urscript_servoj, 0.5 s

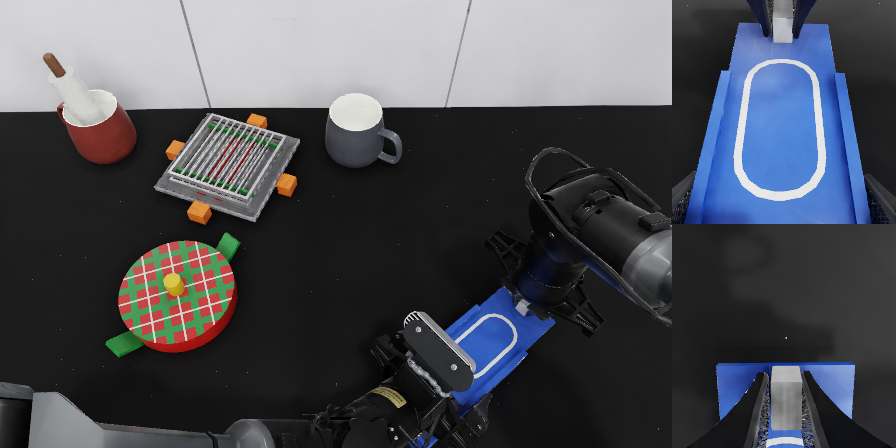R joints 13 91 -56 -10 57 71, 287 -268 61, 11 -14 -98, -77 -64 0, 14. L joints -76 117 -66 -70 -22 56, 207 -171 41, 52 -63 -57, -78 -63 0, 80. Camera 16 -37 628, 56 0 -83, 1 -100 0
servoj([0.2269, 1.5849, -0.9812, -0.1792, 0.9912, 1.2316]) # right
rq_move(219) # right
servoj([-1.3318, 2.0371, -1.1511, -1.2190, -0.3887, 0.9689]) # left
rq_move(51) # left

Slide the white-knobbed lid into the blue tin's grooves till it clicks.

servoj([0.4314, 1.5264, -0.9204, -0.1750, 1.0260, 1.4400]) # right
rq_move(255) # right
servoj([-1.3309, 2.0373, -1.1508, -1.2195, -0.3904, 0.9677]) # left
rq_move(71) # left
